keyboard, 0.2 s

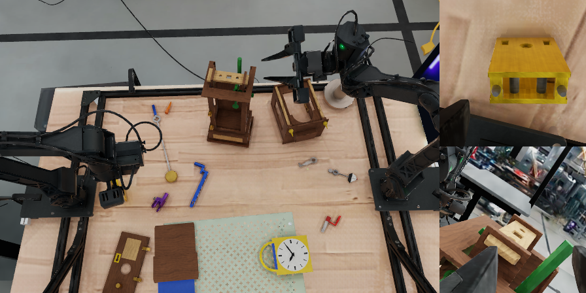R 90 687 510, -99 -5 -14, -9 -52 85, 38. L -331 900 301, -12 99 -3, 31 0 -95, 65. Camera 1009, -3 91 41, 100 4 0

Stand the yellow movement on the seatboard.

R> x1 L> d1 x1
